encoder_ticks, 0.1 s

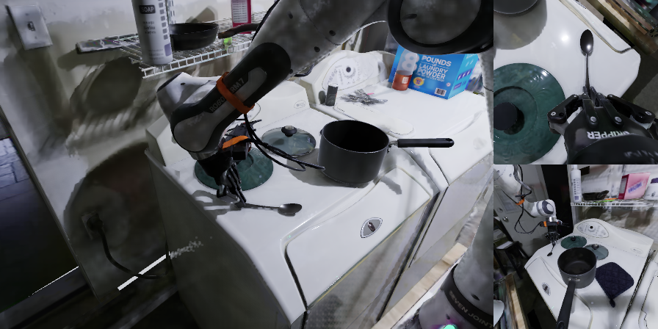R joints 23 27 2 -107 -11 110 -14, 488 187 19, -30 -30 -91, -72 70 0, 14. Camera 0 525 561, 65 -48 -58, -59 -80 0
2307,2354,2072,829,1921,3296,1888,14

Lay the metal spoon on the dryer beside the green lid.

2304,2353,2074,827,1921,3299,1887,4
